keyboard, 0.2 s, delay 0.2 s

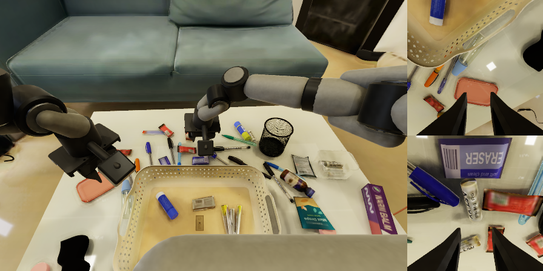R -11 481 446, -12 98 17, -99 -10 -11, 32. L -208 362 234, 1 100 -1, -57 -1 -82, 24. Base. Camera 521, 1 72 69, 100 -1 0

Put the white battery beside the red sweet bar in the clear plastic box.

R> a1 f6 q1
